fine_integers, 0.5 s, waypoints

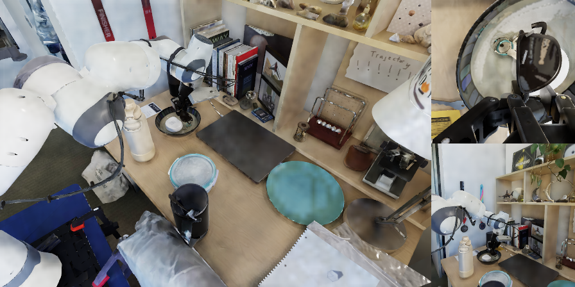R 683 269 85, -22 24 -95, -97 -5 22, 29. Camera 273 -454 744, 44 53 -72, 77 -64 0
68347,26921,8511,-22109,21512,5164,2861

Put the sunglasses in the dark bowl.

69474,27018,5911,-22142,21638,5187,4
